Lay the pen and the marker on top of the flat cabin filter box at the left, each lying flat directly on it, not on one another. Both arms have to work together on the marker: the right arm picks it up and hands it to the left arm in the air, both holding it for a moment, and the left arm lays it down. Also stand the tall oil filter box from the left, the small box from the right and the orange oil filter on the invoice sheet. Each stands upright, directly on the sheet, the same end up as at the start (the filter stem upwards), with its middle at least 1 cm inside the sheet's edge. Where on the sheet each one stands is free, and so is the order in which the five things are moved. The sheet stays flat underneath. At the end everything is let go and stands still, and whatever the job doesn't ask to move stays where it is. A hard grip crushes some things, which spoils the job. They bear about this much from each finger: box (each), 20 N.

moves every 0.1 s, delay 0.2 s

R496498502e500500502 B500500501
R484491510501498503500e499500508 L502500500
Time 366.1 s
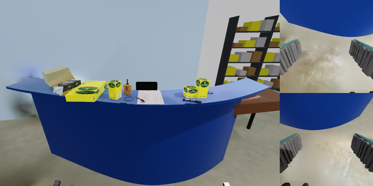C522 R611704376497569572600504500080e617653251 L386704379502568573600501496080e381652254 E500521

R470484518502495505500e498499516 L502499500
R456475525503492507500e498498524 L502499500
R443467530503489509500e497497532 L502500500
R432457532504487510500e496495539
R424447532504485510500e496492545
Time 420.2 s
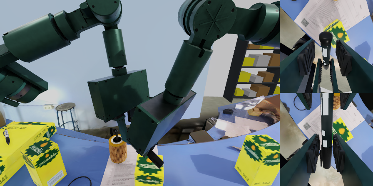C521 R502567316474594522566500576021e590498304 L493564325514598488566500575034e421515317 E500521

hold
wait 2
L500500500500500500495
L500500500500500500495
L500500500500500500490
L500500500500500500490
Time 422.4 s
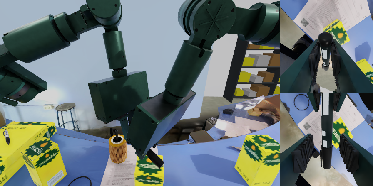C521 R502567316474594522565500576052e592497303 L493564325514598488566500575017e419514317 E500521

R520471485500500500516 L470478515
R533466488501500500505 L459472511
R544468494 L454470503
R528481498 L473481501
R507494500 L493494501
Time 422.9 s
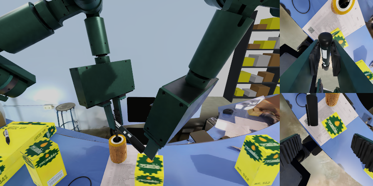C521 R513557312475594522565500576080e598493300 L479556329513598488566500575017e413512318 E500521

hold
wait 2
L496499503e495500502
L484498511500500499500e485502505
L469497521500499498500e471504508
L452497530499499497500e459507510
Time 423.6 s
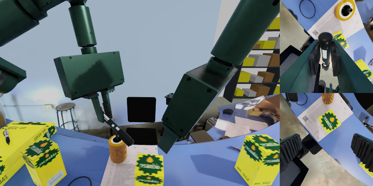C521 R517553312475594523566499575080e605492298 L473552330514598488566499575017e405510318 E500521

L437498535499499496500e448511511
L424502536499498496500e440516509
L414508533498498496500e434521506
L406515528497498496500e430526501
L401523520496497496500e428531495
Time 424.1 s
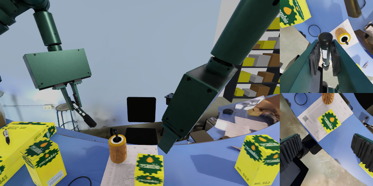C521 R517553312475594523566499575080e605492298 L438552348521597487565496576017e377518322 E500521

L400529511495497496500e429535488
L401534500495498495500e433538482
L407537490495498495500e437540477
L416538483494498495500e446539473
L428537477494498495500e455536472
